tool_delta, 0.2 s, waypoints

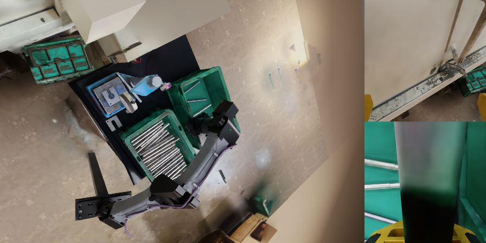R 416 754 -139, 7 99 -11, -91 2 -41, 8. L -572 550 -139, 3 55 84, 100 1 -4, 93. Camera 852, 44 88 -14, 89 -45 0

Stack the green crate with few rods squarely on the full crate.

R524500464506499497492 L500500500
